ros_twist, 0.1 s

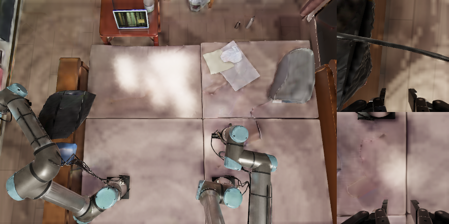R 350 -296 253, 0 0 -100, 0 100 0, 40. L 548 891 219, 1 -12 -99, -7 99 -12, 40. Camera 309 24 1387, 16 -1 -99, 0 -100 1

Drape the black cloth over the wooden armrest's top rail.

right_twist: {linear: {x: 0.000, y: 0.000, z: 0.000}, angular: {x: 0.00, y: 0.00, z: 0.00}}
right_gripper: {position: 0.040}
left_twist: {linear: {x: -0.069, y: -0.018, z: 0.177}, angular: {x: 0.17, y: 0.04, z: 0.02}}
left_gripper: {position: 0.040}
